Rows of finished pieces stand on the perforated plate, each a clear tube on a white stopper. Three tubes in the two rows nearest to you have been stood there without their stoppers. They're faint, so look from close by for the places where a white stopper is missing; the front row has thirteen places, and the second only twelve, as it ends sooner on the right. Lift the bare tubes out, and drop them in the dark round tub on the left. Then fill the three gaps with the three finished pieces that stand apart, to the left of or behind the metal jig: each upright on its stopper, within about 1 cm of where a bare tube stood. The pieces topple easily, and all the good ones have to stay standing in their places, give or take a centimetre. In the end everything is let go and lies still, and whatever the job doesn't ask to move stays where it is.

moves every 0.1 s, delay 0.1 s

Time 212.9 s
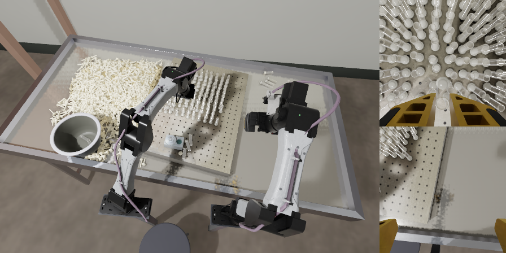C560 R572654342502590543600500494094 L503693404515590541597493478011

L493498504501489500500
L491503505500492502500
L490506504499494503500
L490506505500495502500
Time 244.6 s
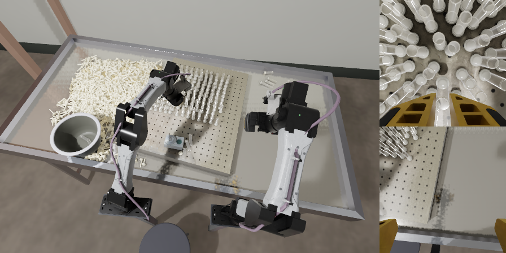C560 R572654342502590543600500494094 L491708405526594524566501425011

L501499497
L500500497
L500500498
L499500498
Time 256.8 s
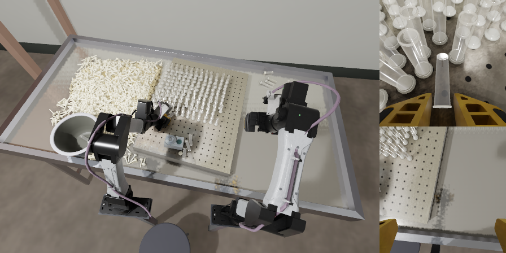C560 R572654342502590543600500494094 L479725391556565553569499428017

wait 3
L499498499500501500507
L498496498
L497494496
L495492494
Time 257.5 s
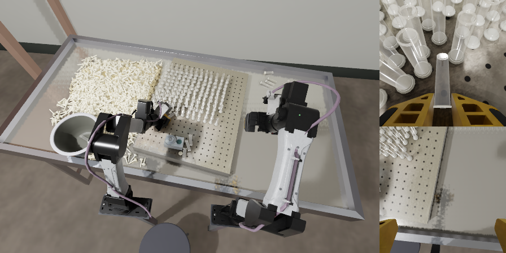C560 R572654342502590543600500494094 L479725391556565552569498428015

L492489493
L489486492
L487481492
L487477494504500500500
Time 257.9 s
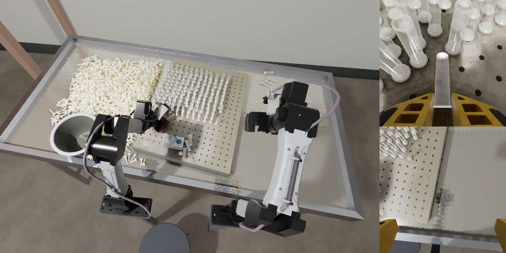C560 R572654342502590543600500494094 L477725388556567549569496428015

L490467496505501499500
L492459498506501499500
L494454500507501499500
L495451503508501499500
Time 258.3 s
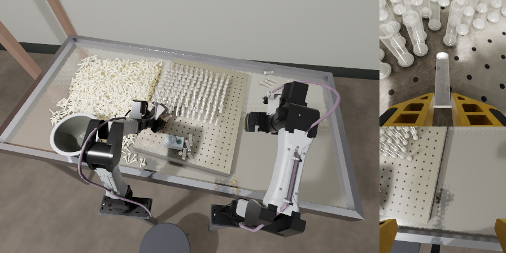C560 R572654342502590543600500494094 L474720384555569547570494429015

L496460507509502499500
L498467512510502499500
L499474512509501499500
L499477510508501499500
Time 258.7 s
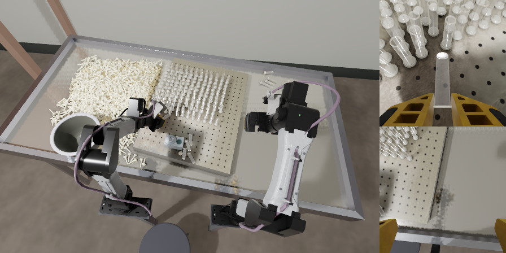C560 R572654342502590543600500494094 L473715382555569547570494428015

L499477510508501499500
L499477510508501499500
L499479510507501499500
L500486507505501499500
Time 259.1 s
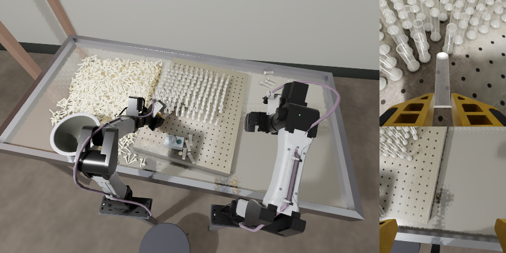C560 R572654342502590543600500494094 L473712384555567550569496428015

L500494503
hold
hold
hold
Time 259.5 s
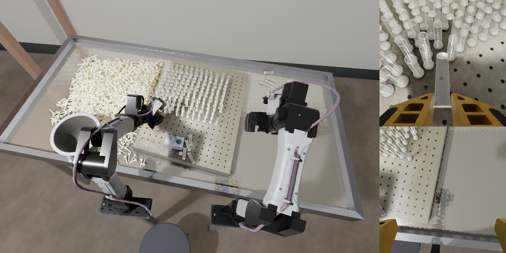C560 R572654342502590543600500494094 L473709385556565551569498427015

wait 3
L499497499
L498494499
L496485499500498500500
L494478499
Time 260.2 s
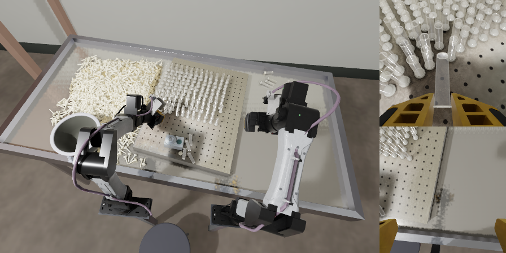C560 R572654342502590543600500494094 L473708385556565551569498427015

L489466499500497501500
L483459499500495502500
L474464497500493503500
L466472496500491503500
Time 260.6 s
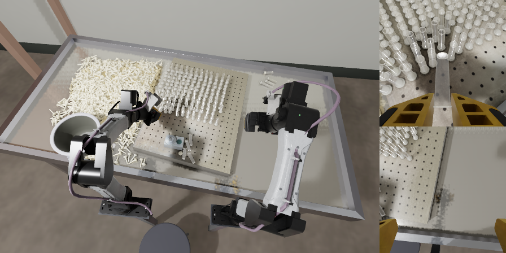C560 R572654342502590543600500494094 L469698383554566552571497430015

L464484494497491504500
L462493493496491505500
L460497493496490505500
L457499491495490505500
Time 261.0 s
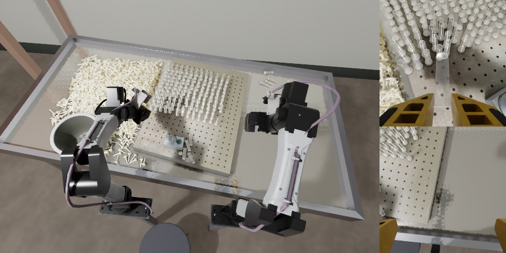C560 R572654342502590543600500494094 L457692379548569554578495438015

L470499495497493504500
L470499495497493505500
L467500492496492505500
L458499490495490505500
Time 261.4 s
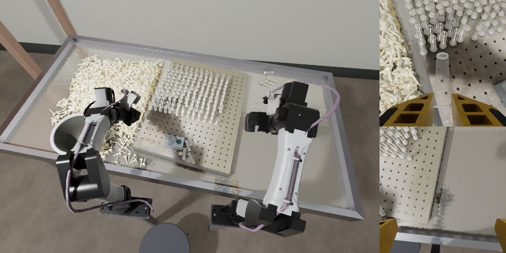C560 R572654342502590543600500494094 L446692376541573555583494445015

L470499495497493505500
L470499495497493505500
L466500492495493505500
L457500489494490505500
